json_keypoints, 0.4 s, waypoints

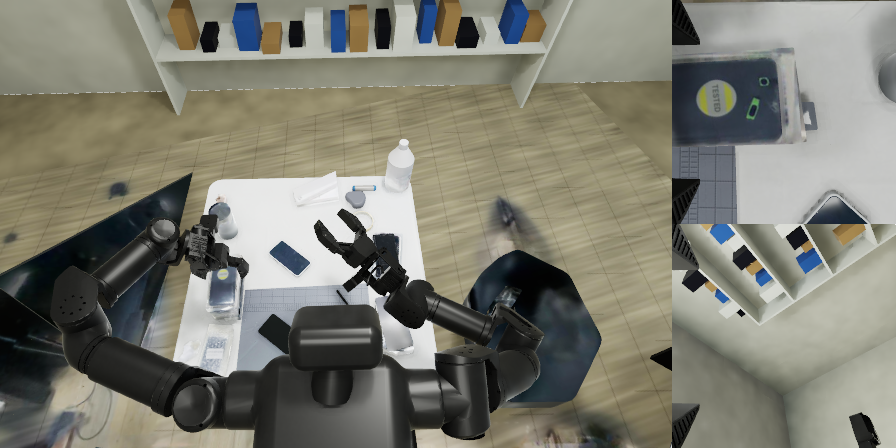R 499 18 336, 73 64 26, -67 56 50, 108. L 419 336 110, 3 2 -100, 0 -100 -2, 108. Camera -138 -15 1227, 56 0 -83, -2 -100 -2
{"right": {"points": [411.8, -57.8, 304.8, 541.5, -17.0, 304.3, 456.4, 54.0, 367.8]}, "left": {"points": [415.1, 334.0, 230.3, 419.3, 272.3, 109.3, 419.3, 400.0, 111.5]}}

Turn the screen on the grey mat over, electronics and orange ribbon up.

{"right": {"points": [411.7, -57.7, 305.0, 541.4, -17.1, 304.3, 456.5, 54.1, 367.9]}, "left": {"points": [386.6, 295.6, 276.3, 382.1, 235.8, 154.4, 398.6, 362.0, 158.3]}}
